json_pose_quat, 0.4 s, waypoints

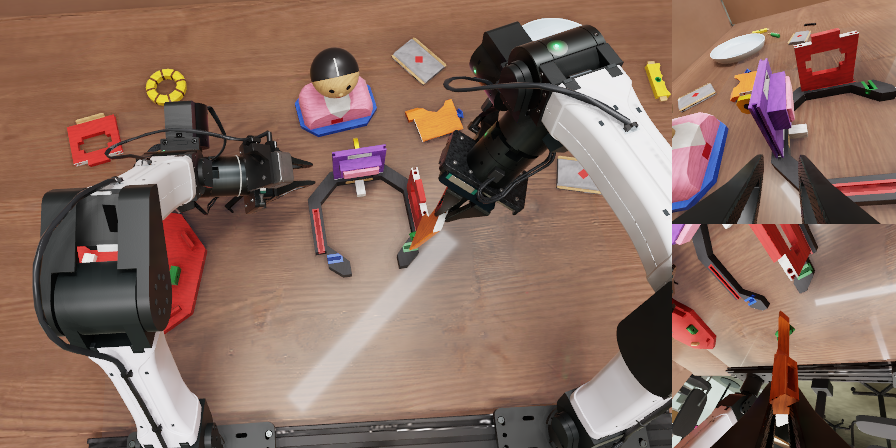R 267 -84 193, -24 42 -87, -48 -83 -27, 10. L 380 92 76, 13 -93 -35, -97 -5 -22, 24. Camera 30 52 850, 33 0 -94, -6 -100 -2
{"right": {"position": [0.267, -0.084, 0.193], "rotation": [0.185, -0.942, 0.223, 0.171], "gripper": 0.010}, "left": {"position": [0.380, 0.092, 0.076], "rotation": [0.321, 0.550, -0.608, 0.473], "gripper": 0.024}}

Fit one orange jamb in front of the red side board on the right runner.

{"right": {"position": [0.267, -0.087, 0.203], "rotation": [0.165, -0.981, 0.018, 0.097], "gripper": 0.000}, "left": {"position": [0.396, 0.086, 0.055], "rotation": [0.413, 0.588, -0.524, 0.458], "gripper": 0.025}}
